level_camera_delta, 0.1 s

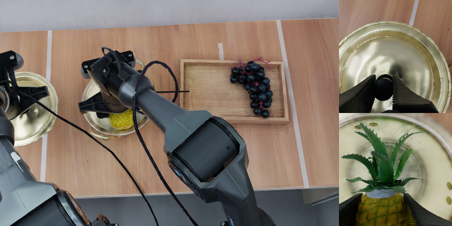R -114 852 321, -4 100 5, 97 3 26, 52. L -321 765 297, -11 94 32, 94 -1 33, 23. Camera 904, 0 94 34, 100 0 0

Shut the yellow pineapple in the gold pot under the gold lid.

R502521497497500498493 L500500500500500500494
